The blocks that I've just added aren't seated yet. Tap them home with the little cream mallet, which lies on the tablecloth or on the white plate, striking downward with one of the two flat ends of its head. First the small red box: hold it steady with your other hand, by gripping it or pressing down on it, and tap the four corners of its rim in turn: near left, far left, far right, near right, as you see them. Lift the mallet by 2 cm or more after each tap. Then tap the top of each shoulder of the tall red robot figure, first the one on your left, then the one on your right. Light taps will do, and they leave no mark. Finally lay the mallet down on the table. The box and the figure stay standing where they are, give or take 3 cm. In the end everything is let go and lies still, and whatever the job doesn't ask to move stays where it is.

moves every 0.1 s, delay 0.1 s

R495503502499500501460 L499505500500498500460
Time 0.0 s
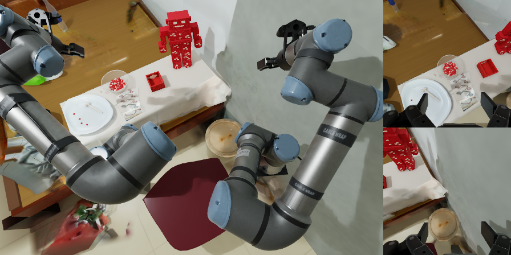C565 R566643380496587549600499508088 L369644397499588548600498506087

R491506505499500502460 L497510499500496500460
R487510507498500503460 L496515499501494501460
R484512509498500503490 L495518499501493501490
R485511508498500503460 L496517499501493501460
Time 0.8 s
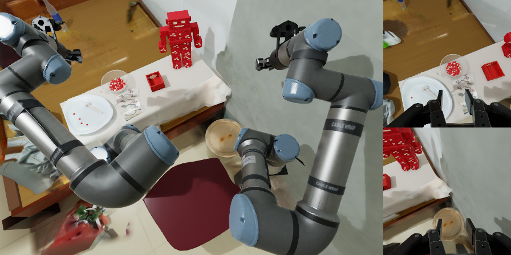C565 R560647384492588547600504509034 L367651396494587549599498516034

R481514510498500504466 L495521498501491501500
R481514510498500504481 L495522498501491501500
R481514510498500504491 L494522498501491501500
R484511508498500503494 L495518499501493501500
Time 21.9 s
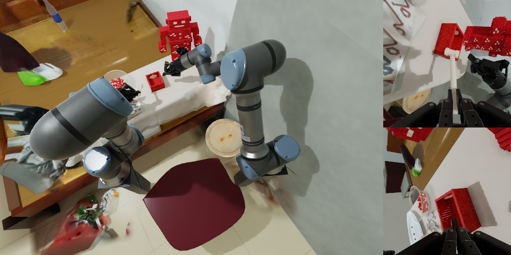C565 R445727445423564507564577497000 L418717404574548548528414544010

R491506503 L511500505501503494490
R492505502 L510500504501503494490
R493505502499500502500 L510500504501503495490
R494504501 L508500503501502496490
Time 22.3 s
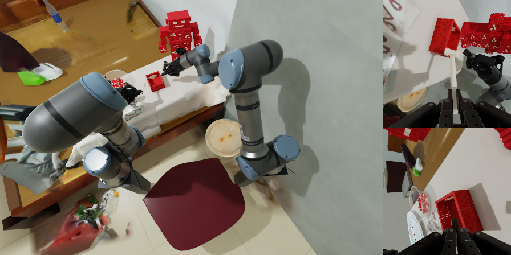C565 R444728445423563506563577497000 L421716406577544546525413542010

R495504501 L507500503501502496490
R495504501 L506500502501502497490
R495504501 L506501502501502497490
R495503501 L506501502500501497490
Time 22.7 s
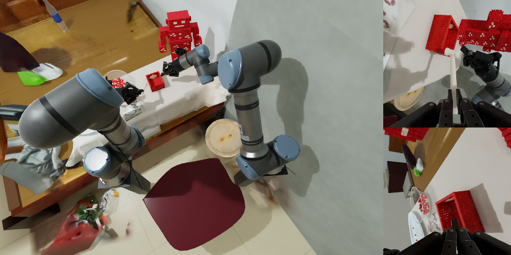C565 R443729446422562506562578497000 L422716406579541546523411540010

R495503501 L506501502500501497490
R495503501 L505501502500501497490
R496503501 L505500502500501497490
R496503501499500501500 L504500502
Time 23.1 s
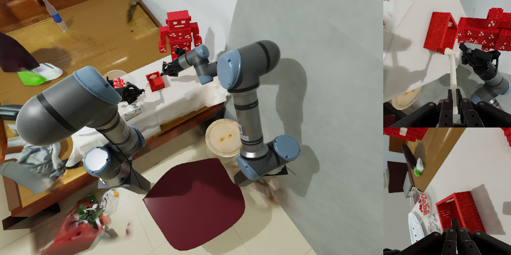C565 R442730446422562506562578497000 L423716407580539545521411540010

R496503501 L505500502501501497490
R496503500 L505500502
R496503500 L505501502501501498490
R496503500 L504501502500501498490
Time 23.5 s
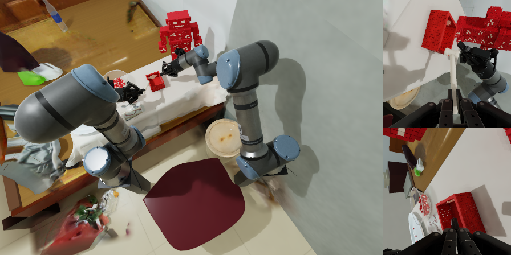C565 R441730447422562506562579496000 L424716407581537545519410539010

R496503500 L504501502500502498490
R496503501 L504500502500502498490
R497503500499499501500 L504500501
R497502500 L503500501
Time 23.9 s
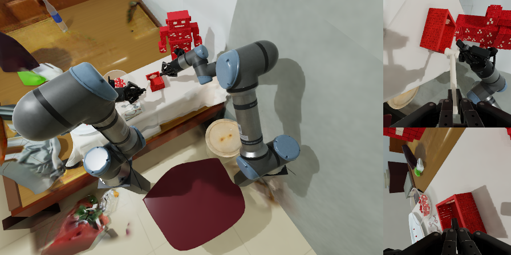C565 R441731447421562506562579496000 L425716408582536544519410539010

R498502500 L502501500
R499502500
hold
hold
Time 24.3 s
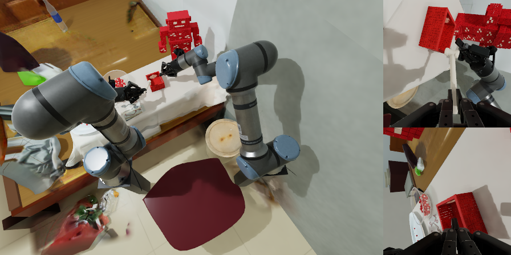C565 R440731447421561505561579496000 L426716408583535543518410539010

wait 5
R500501500
R500503500
R500504500
R500505500
R500506500
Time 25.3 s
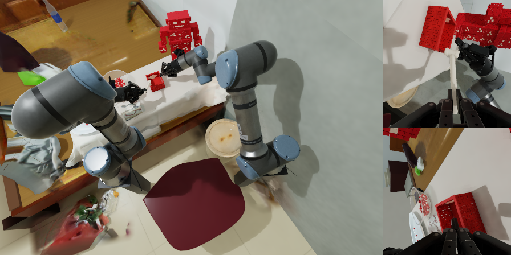C565 R440732447421561504561579496000 L426717408583535543518410539010

R500506501
R500505501
R500504501
R500504501
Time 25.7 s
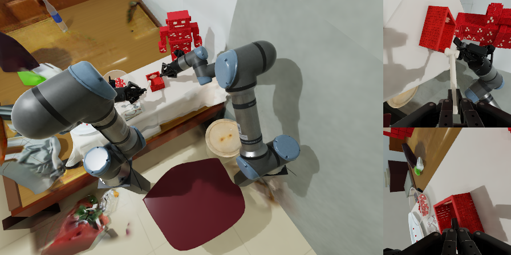C565 R440733447421561504561579496000 L426717408583535543518410539010

R500504500
R500504500
R500504500
R500504500
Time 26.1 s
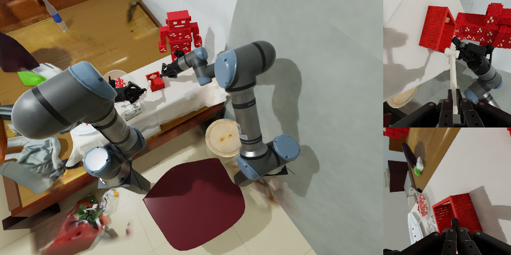C565 R440734447421561504561579496000 L426717408583535543518410539010

R500504500
R500504500
R500504500
R500504500
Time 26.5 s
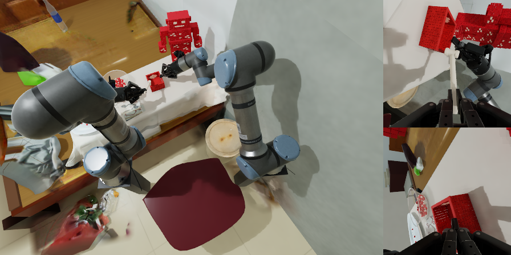C565 R440735447421561505561579496000 L426717408583535543518410539010

R500504499
R501504499
R501503499
R501503499
R501503499
R501503499
R501503499
R501503499
R501503499 L500505501501500499490
R501503499 L499511503502500498490
R501503499 L499517503
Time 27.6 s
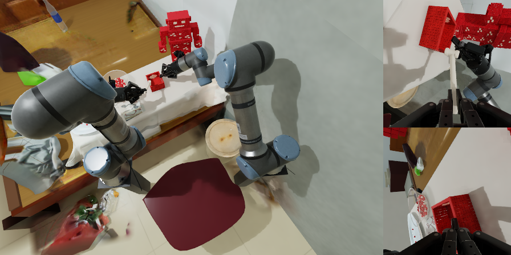C565 R440735447421561505560580497000 L426717408583535543518410539010

R501503499 L499521503
R501503499 L499523502
R501503499 L500524501
R501503499 L500522500
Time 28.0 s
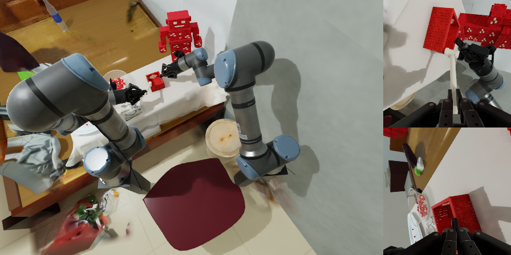C565 R440735447421561505560580497000 L425722408583533544517409537010

R501503499 L499495504500499500490
R501503499 L498468507500498500490
R501503499 L497463512500497500490
R501503499 L495465517500496500490
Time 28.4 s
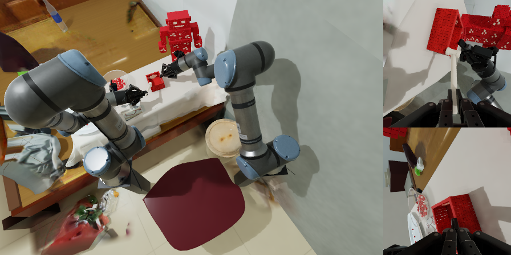C565 R440735447421561505560580497000 L425721409583533545516409538010

R501503499 L495474520500495500490
R501503499 L495483520500495500490
R501503499 L495489522500495500490
R501503499 L494494523500495500490
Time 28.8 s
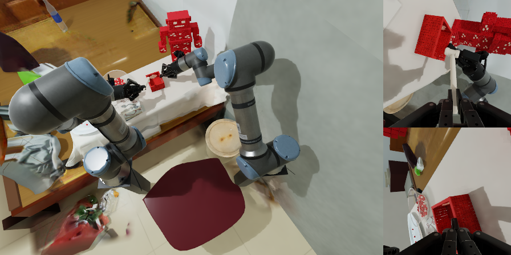C565 R440735447421561505560580497000 L424715414581534548515409539010

R501503499 L494497524500495500490
R501503499 L494499524500494500490
R501503499 L494500525501494500490
R501503499 L494500525501494500490
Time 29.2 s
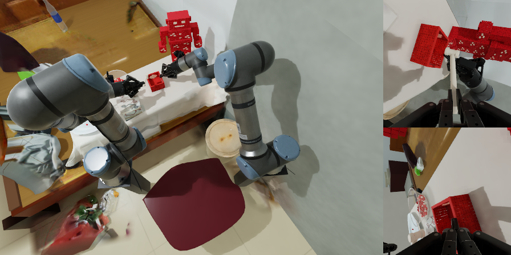C565 R440735447421561505560580497000 L422714420579534551513409539010

R501503499 L495500525501494500490
R501503499 L496500519500496500490
R501503499 L496503518500496500490
R501503499 L496506518500496500490
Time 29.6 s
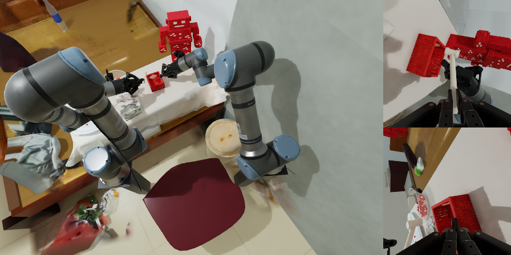C565 R440735447421561505560580497000 L421715425576534555512409540010

R501503499 L496507516500497500490
R501503499 L497512514500497500490
R501503499 L498515511
R501503499 L499513508
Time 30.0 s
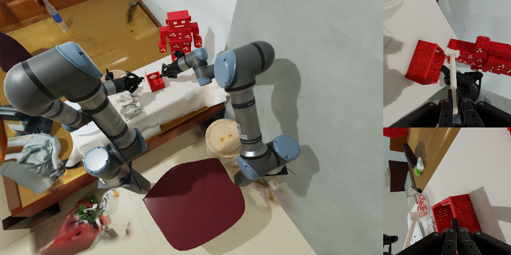C565 R440735447421561505560580497000 L420717428575534557511409540010

R501503499 L499516505
R501503499 L499518503
R501503499 L500521502
R501503499 L500523501
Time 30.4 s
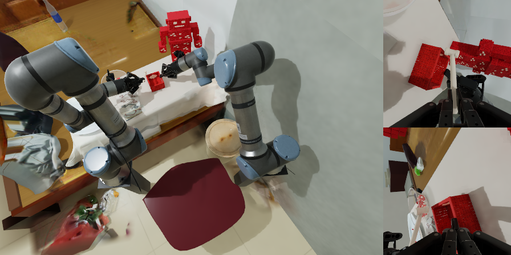C565 R440735447421561505560580497000 L420721430574534558510409540010

R501503499 L500523501
R501503499 L503496502
R501503499 L506469503500502500490
R501503499 L511463505500503500490
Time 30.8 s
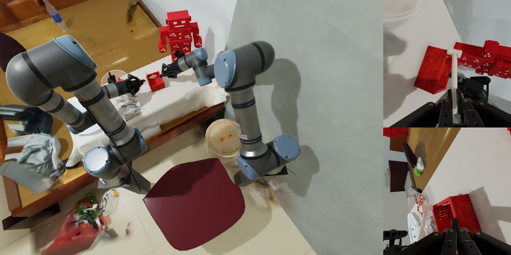C565 R440735447421561505560580497000 L420724430575534557510409540011

R501503499 L515464508500505500490
R501503499 L518473509500506500490
R501503499 L516483508500505500490
R501503499 L517490509500506500490
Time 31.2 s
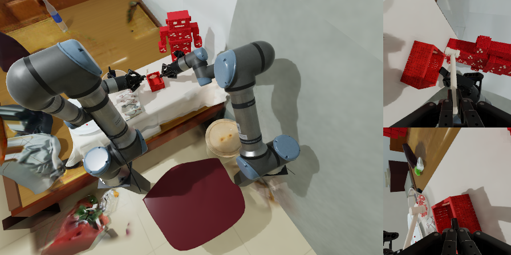C565 R440735447421561505560580497000 L424715432577534554512409540010

R501503499 L518495510500506500490
R501503499 L520498511500506500490
R501503499 L521500511500507500490
R501503499 L522501511500507500490
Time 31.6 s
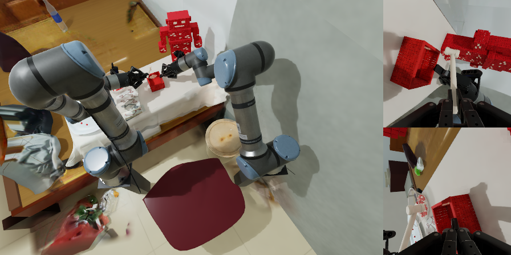C565 R440735447421561505560580497000 L428714434579534551514409539010

R501503499 L517501509500506500490
R501503499 L516504509500505500490
R501503499 L516508508500505500490
R501503499 L513508507500504500490
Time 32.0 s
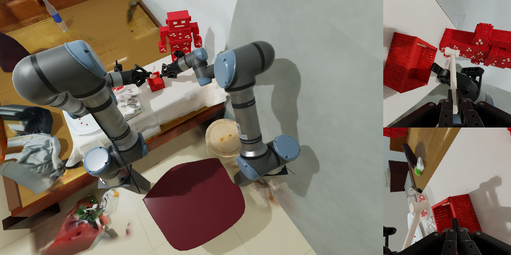C565 R440735447421561505560580497000 L432715436582534547516409538010

R501503499 L511512506501503500490
R501503499 L508516505
R501503499 L506514504
R501503499 L504516503
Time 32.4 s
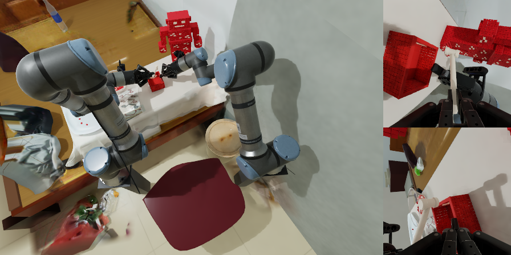C565 R440735447421561505560580497000 L435718437583534545517409538010

R501503499 L503518502
R501503499 L501520501
R501503499 L501522501
R501503499 L501522500
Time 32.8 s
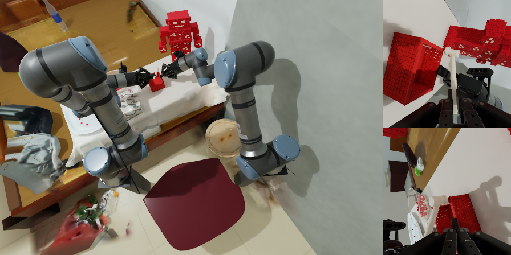C565 R440735447421561505560580497000 L435722438583534545517409537010

R501503499 L498495498
R501503499 L494469496
R501503499 L491465491
R501503499 L489467487
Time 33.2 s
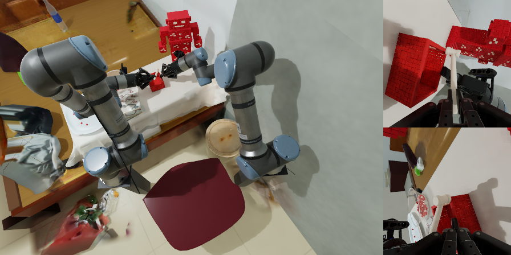C565 R440735447421561505560580497000 L434721437583533545517409537010

R501503499 L489478483
R501503499 L489487480
R501503499 L490492480
R501503499 L495495479
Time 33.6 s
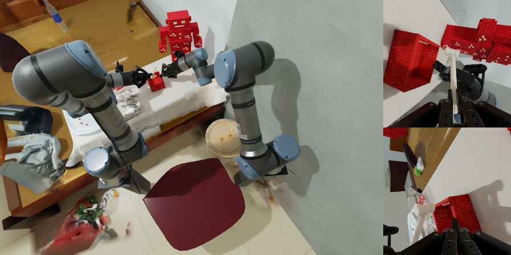C565 R440735447421561505560580497000 L432716433583534545517409537010

R501503499 L500496478
R501503499 L504498478
R501503499 L507499477
R501503499 L508499480
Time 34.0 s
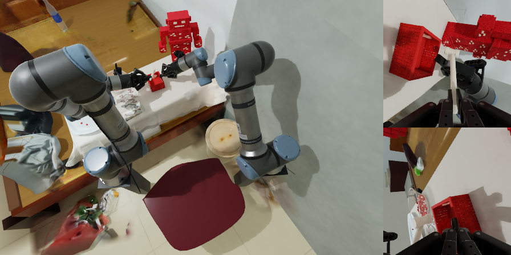C565 R440735447421561505560580497000 L432715428583533545517409537010

R501503499 L508499480
R501503499 L509499479
R501503499 L509500479
R501503499 L510500478
